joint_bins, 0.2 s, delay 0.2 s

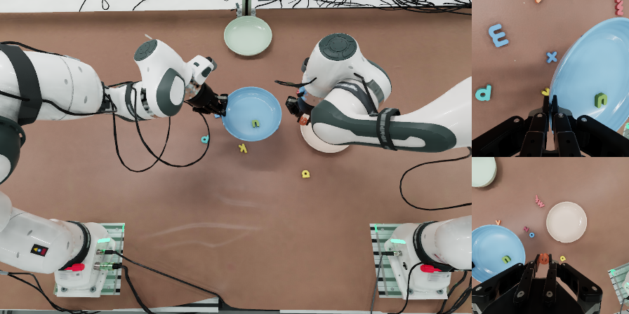R joints 10 -2 36 -134 -2 133 72, 356 -164 216, 7 -1 -100, -42 -91 -2, 25. L joints -17 13 -26 -131 -39 156 -7, 412 89 156, 0 -46 -89, -1 -89 46, 6. Camera -50 26 1044, 33 2 -94, 0 -100 -2

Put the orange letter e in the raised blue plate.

135 147 126 152 116 120 134 0 128 128 128 128 128 128 128 1
